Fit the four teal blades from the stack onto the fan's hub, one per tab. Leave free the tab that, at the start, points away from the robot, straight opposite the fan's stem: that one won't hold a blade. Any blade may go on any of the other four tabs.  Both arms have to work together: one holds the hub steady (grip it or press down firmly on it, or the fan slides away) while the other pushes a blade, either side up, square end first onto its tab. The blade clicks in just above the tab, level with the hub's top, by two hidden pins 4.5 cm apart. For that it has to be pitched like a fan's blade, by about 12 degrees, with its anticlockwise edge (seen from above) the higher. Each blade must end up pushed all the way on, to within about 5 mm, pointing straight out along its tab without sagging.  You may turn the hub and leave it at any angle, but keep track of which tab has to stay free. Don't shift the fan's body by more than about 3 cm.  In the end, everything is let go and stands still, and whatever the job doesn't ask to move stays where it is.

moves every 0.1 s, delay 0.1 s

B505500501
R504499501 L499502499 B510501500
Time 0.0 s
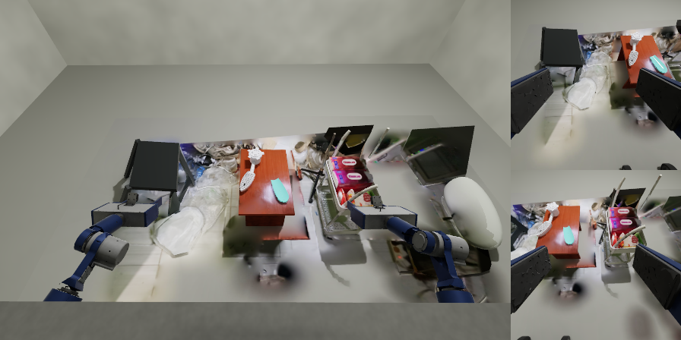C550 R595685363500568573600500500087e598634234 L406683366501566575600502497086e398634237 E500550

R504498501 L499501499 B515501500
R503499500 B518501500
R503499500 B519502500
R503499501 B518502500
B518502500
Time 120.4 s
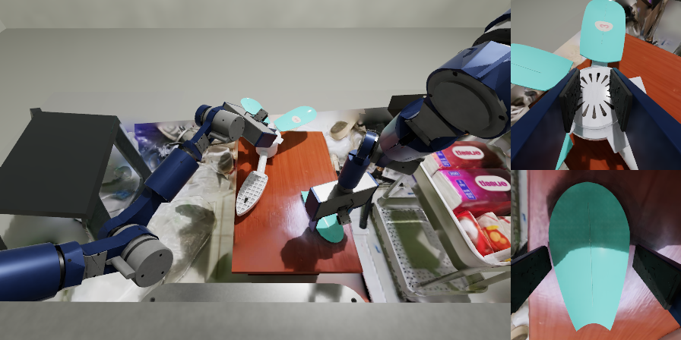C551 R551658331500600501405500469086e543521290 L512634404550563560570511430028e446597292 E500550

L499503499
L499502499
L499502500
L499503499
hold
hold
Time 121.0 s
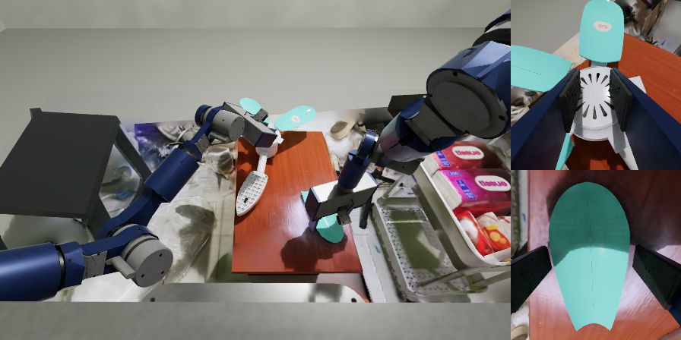C551 R551658331500600501405500469086e543521290 L512634404550563560570512430028e446597292 E500550

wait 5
R500500500500500501485
R500500500500500501485
R500500500500500500494
hold
hold
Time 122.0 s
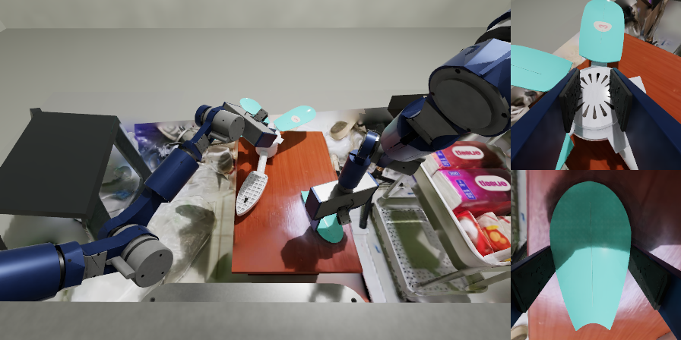C551 R550658331499600501405499469074e543521290 L512634404550563560570512430028e446597292 E500550

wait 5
R500498500 L500502501497500498500
R501495500 L500503502495500496500
R500494500 L499502501495500496500
R500495500 L499502500496500497500
R500495500 L498503500497501497500
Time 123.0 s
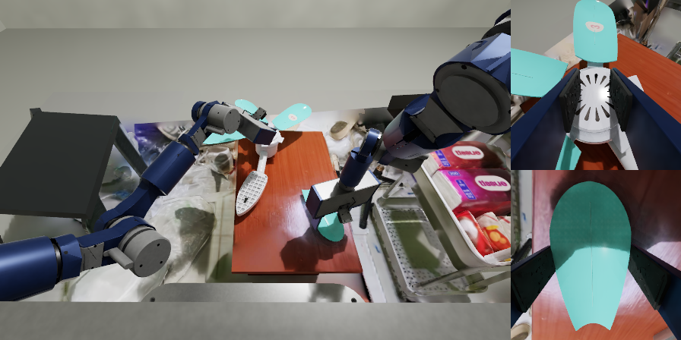C551 R551656332499600501405499469074e543520289 L512634404553564556571503430028e445594295 E500550

R500495500 L498503500497501497500
R500497500 L499502500
R500498500 L499502499
R500497500 L499504498
R500496500 L498504498
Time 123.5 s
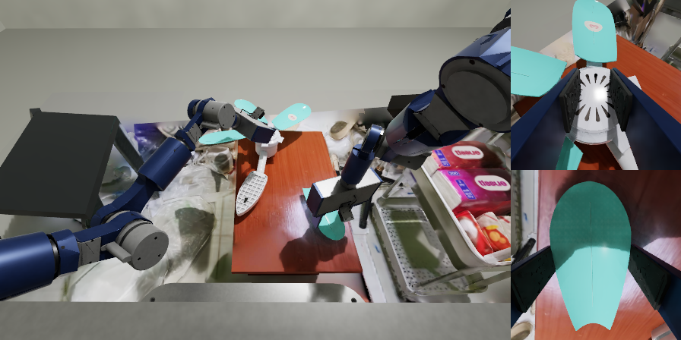C551 R551654332499600501405499469074e543519289 L512635405556563554570498429028e444593296 E500550

R500496500 L498504498
R500496500 L499505498
R500496500 L499505498
R500496499 L499504498
L499505497
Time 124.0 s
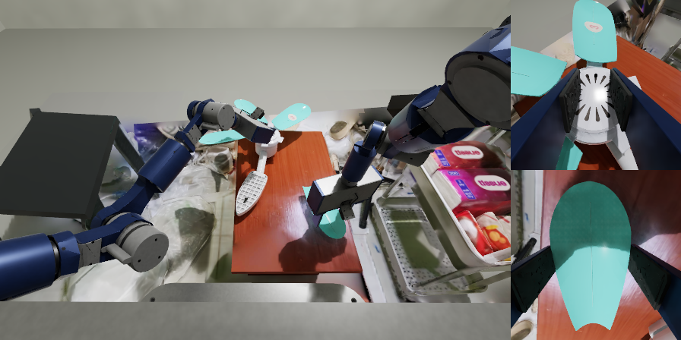C551 R551652332499600501405499469074e543517288 L512635405556563554571498429028e444594295 E500550

L498507496
L498507495
L499506496
L499506497
L499505497
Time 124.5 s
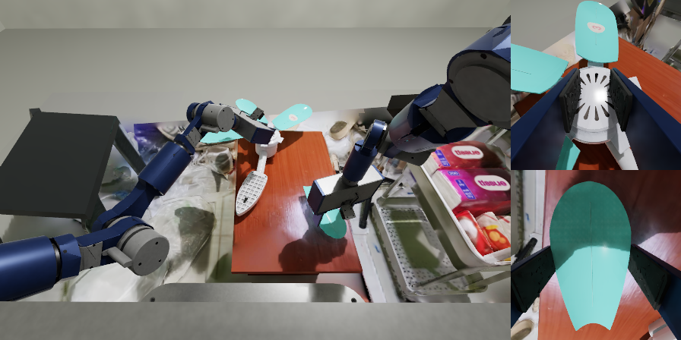C551 R551651332499600501405499469074e543517287 L512634404556562555571498430028e444595295 E500550

L499505497
L498505497
L498505497
L499506497
L499505497
L499505497
L499506497
L499505497
L499505497
L498505497
R498500502500499500500e501501501 L498505497
R493500508500494501500e504502505 L499505497
R486499516500489502500e507503509 L499505497
R482497523500485502500e510505512 L499505497
R482494529501482502500e513506515 L499505497
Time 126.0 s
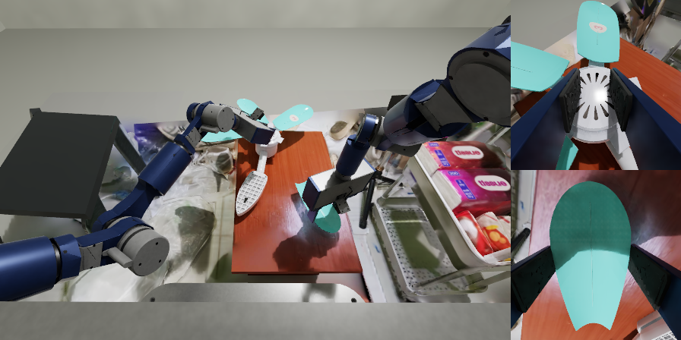C551 R546651336497600501409498458074e545518290 L512634404556562555571498430028e444595294 E500550

R484492534502480501500e516507516 L498505497
R488490539503479500500e517510518 L498505497
R494488543503479499500e519511518 L499506497
R502486546505481497500e519512518 L499506497
R508484547506483495500e518511516 L499505498
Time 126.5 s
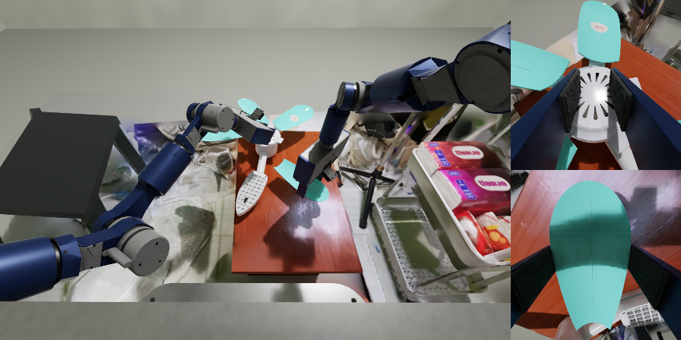C551 R540645357497600504432501426074e553523298 L512634404556562555571498430028e444595294 E500550

R513484545506485494500e518512514 L499505497
R516485541506488494500e516510512 L499505497
R517486534505491495500e513509509 L498505497
R515489525504494496500e510506506 L498505497
R509493515503497497500e506503504 L499506497
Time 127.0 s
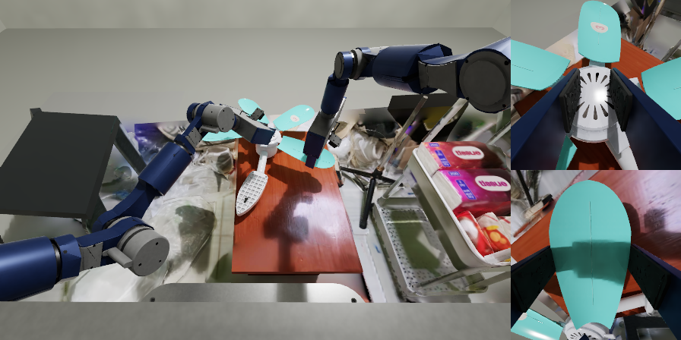C551 R546637378504599515452515413074e561528305 L512634404556562555571498429028e444595294 E500550

R504498505e502501501 L499505498
R501500501 L498505498
L498505497
L499505497
L499505497
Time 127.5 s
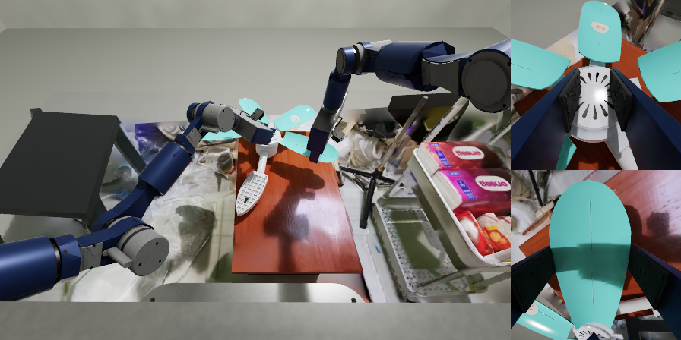C551 R548636381506598517454517413074e563529306 L512634404556562555571498429028e444595295 E500550

L498505498
L498506498
L499505497
L498505497
L498505498
L499505498
L498505497
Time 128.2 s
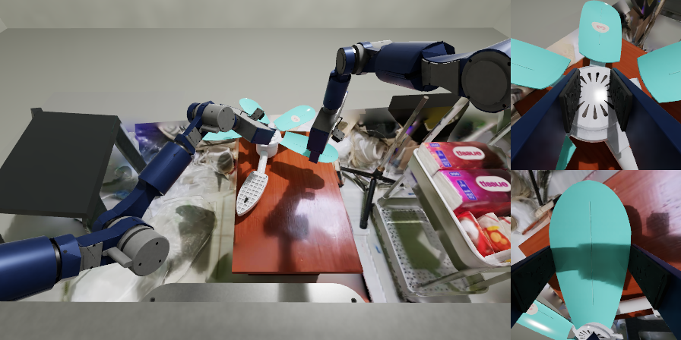C551 R548636381506598517454517413074e563529306 L512634404556562555571498429028e444595295 E500550

L498505497
L498506498
L499505497
L499505497
L498506497
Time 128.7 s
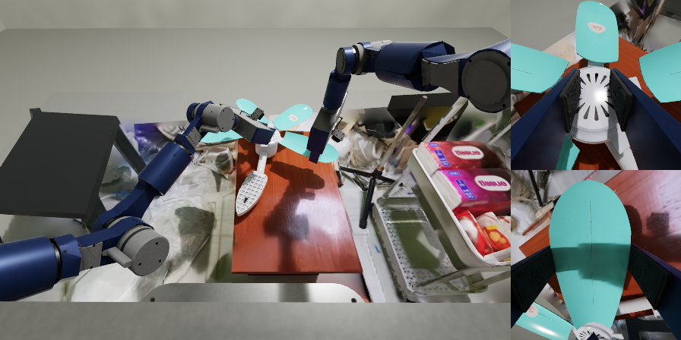C551 R548636381506598517454517413074e563529306 L512634404556562555571498430028e444595295 E500550

R500499501500500499500 L499505497
R500497502499500498500 L499505497
R499498502 L498505497
R497500502 L499505497
R498500501 L499505497
R498500502 L498505497
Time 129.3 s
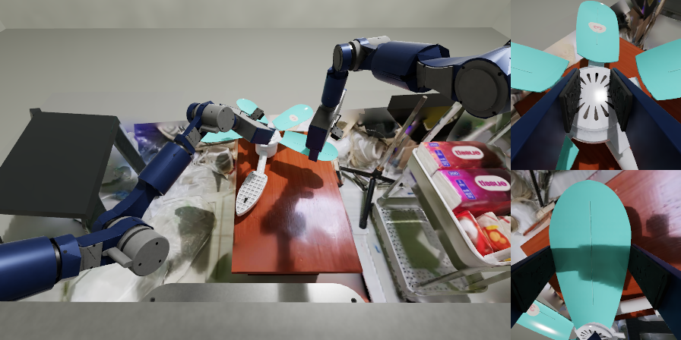C551 R548635382507599516454517413074e563531306 L512634404556562555571498430028e444595295 E500550

R497500502 L499505497
R498500501 L499506497
L499506497
L499505497
L498505498
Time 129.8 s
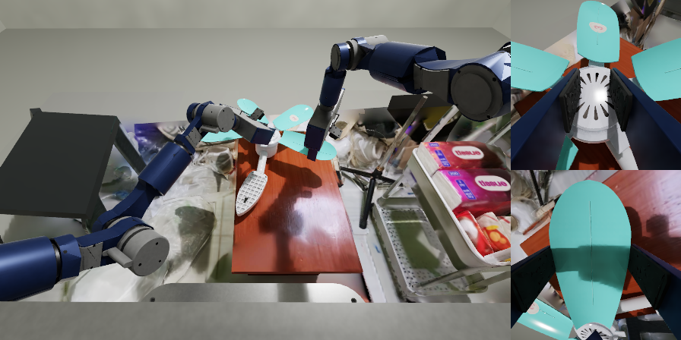C551 R547635382507599516454517413074e563532307 L512634404556562555571498430028e444595294 E500550

L498505497
L499505497
L499505497
L499505497
L498506497
L499505497
L499505498
L498505498
L499505497
L499505497
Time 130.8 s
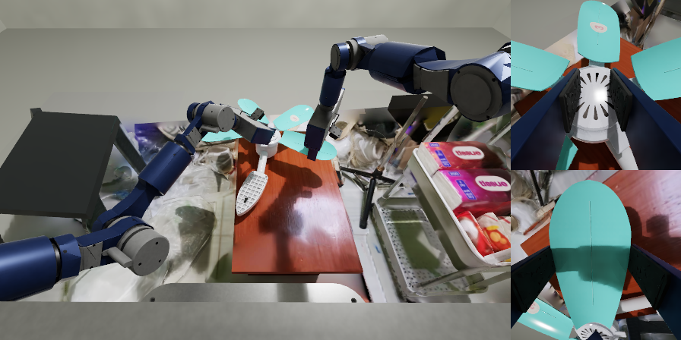C551 R547635383507598516454517413074e563532307 L512634404556562555571498429028e444595295 E500550

R499501498501502500500 L498505497
R498502496 L498505497
R497501497500502500500 L498506497
R497500500 L499506497
R497501501 L499505497
R497501501 L499505497
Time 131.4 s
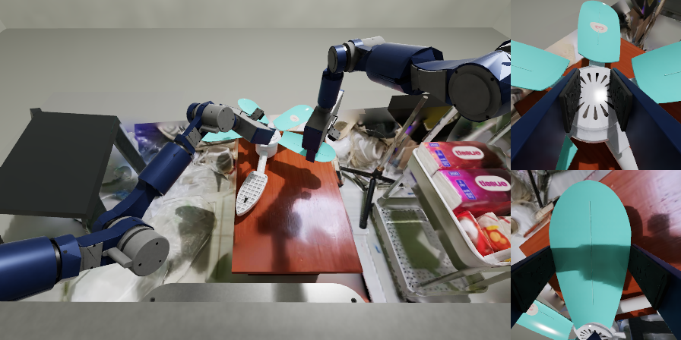C551 R546635381508598516452518414074e561532306 L512634404556562555571498429028e444595294 E500550

R497500502 L499505497499499501500
R497499502 L500505497
R496500502 L501506496499499502500
R496500503 L500505496
R497500502 L500505496
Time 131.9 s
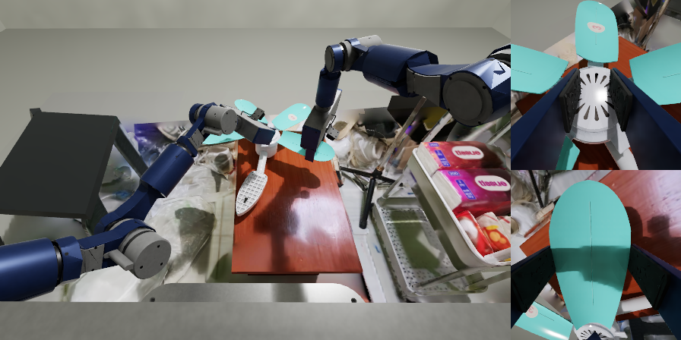C551 R545635382509598516452518414074e561534307 L512634404554562557573499431028e445596294 E500550

R498500501 L499505497
R501499500 L499505497
R502500499 L498505497499502501500
R503500499 L497505498
R504500499 L497506498499503501500
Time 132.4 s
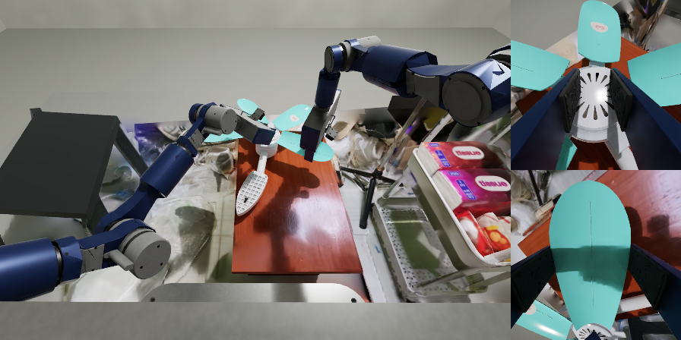C551 R545636382508598516452518414074e561534307 L512634404555562556572499431028e445596294 E500550

L498506498
L498505498
L499505497
L499505497
L498505498
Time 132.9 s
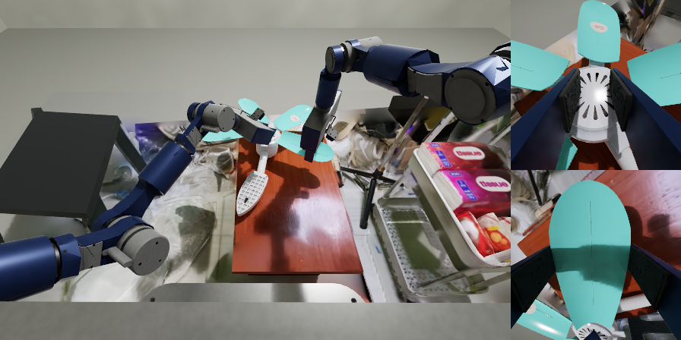C551 R545636382508598516452518414074e561533306 L512634404556562555571498429028e444595295 E500550

L498505498
L498505497
L498505497
L498505498
L498506497
L498505497
L498505498
L499505497
R500500500500500500513 L500501499
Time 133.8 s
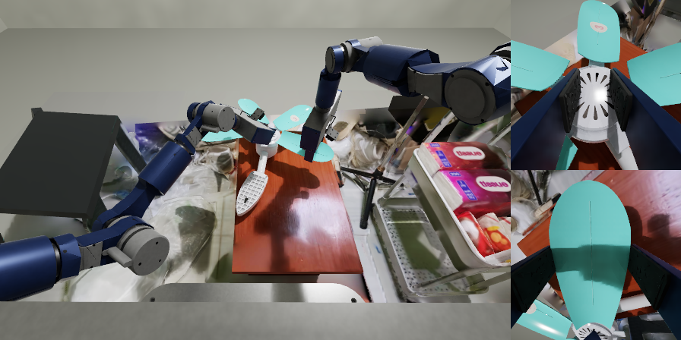C551 R545636382508598516452518414073e561533306 L512634404556562555571498429028e444595295 E500550

R500500500500500500513 L501497500
R499495499 L501493501
R499489499 L502490502
R499492499 L502493501
R499492498 L500491500
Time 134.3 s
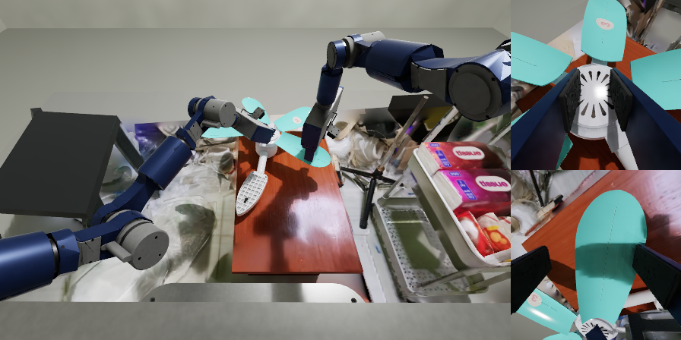C551 R545633382508598516452518414086e561531306 L512634404555565553570499429028e444593296 E500550

R499489498 L499487498
R499487498 L499486498
R499487498 L499486498
R499491499 L499490499
R499491499 L499490499
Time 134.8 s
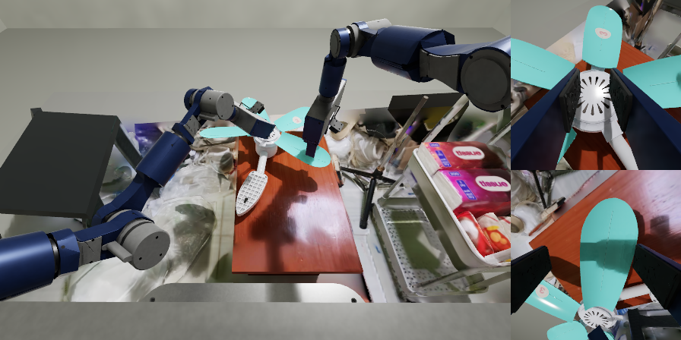C551 R545627381508598516451518415086e561527304 L511629403555565552570499429028e445592296 E500550

R499489498 L498487499
R498487498 L498486499
R499487498 L499486498
R499492498 L499491499
R499497499 L500496500
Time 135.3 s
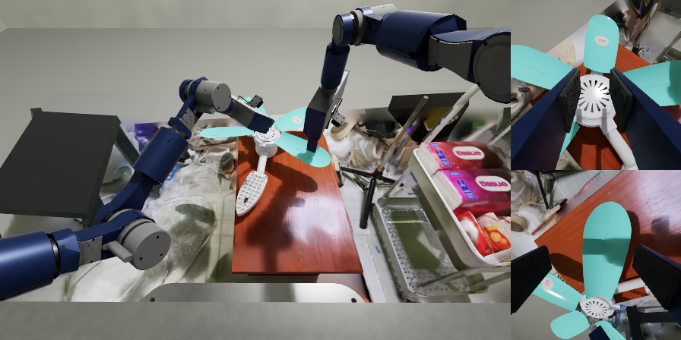C551 R545621380508598516451518415086e561524303 L510623402555566552570498429028e445592296 E500550

hold
hold
hold
hold
hold
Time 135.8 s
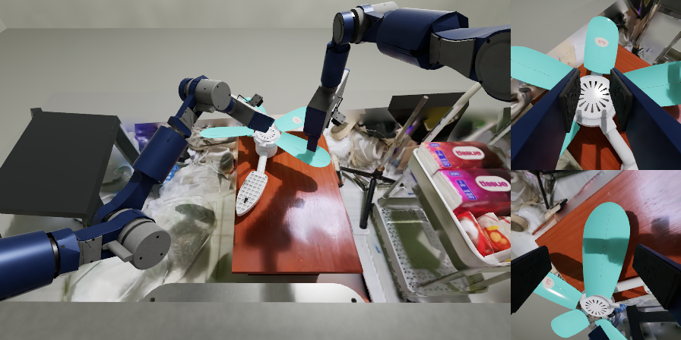C551 R545621380508598516451518415086e560523302 L510622402555566552570498429028e446591296 E500550

hold
hold
hold
hold
hold
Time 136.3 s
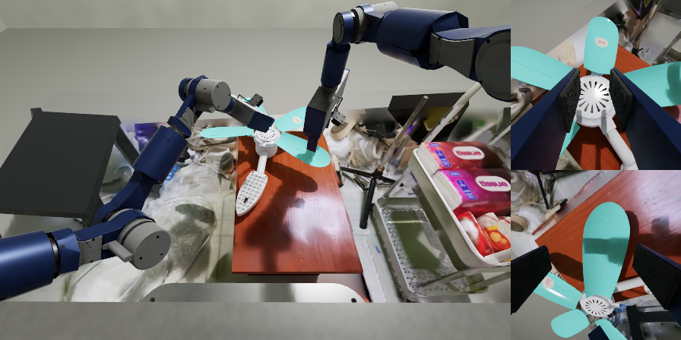C551 R545621380508598516451518415086e560523302 L510622402555566552570498429028e446591296 E500550

hold
hold
hold
hold
hold
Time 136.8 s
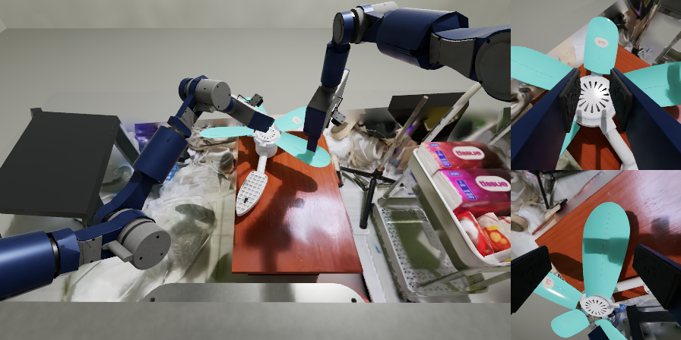C551 R545621380508598516451518415086e560523302 L510622402555566552570498429028e446591296 E500550

done
